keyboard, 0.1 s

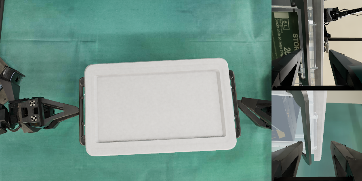R 237 630 86, -95 3 32, -4 -100 -2, 36. L -143 632 74, 98 5 17, 5 -100 0, 36. Camera 790, -1 98 18, 100 1 0

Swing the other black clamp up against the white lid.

R> a1 r1 L> d1 r1 w1 x1
